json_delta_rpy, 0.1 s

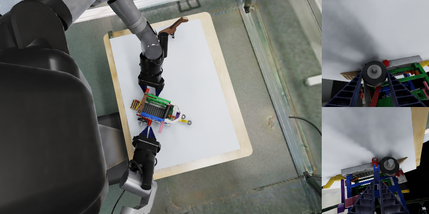R 172 19 66, 22 66 -72, -83 52 23, 12. L 220 174 38, -12 -49 -87, 84 -52 18, 52. Camera 211 -50 995, 4 16 -99, 97 -24 0

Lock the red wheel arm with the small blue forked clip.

{"right": {"position": {"x": 0.9, "y": 0.7, "z": 0.7}, "grip": 0.00}, "left": {"grip": 0.11}}
